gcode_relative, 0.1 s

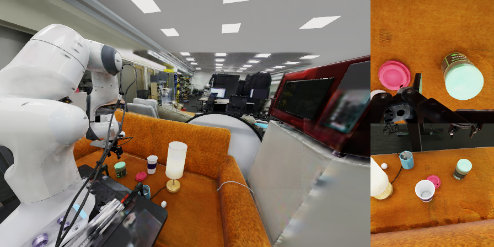R 343 279 241, -4 -5 -100, -16 99 -4, 88. Camera -65 -427 817, 87 33 -35, 39 -92 10

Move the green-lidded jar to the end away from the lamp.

G91 G1 X-0.2 Y2.4 Z-5.5 A0.2 B-0.1 C0.1 S87.6
